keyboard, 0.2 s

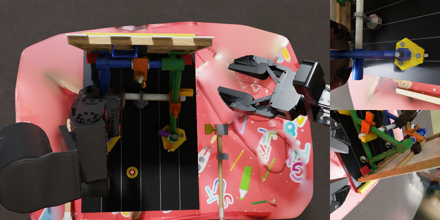R 193 734 174, -75 55 37, 44 0 90, 45. L -69 735 140, 0 87 50, -100 0 -1, 14. Camera 858, 8 99 14, 100 -8 0

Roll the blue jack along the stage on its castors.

R> x1 L> w5 x14
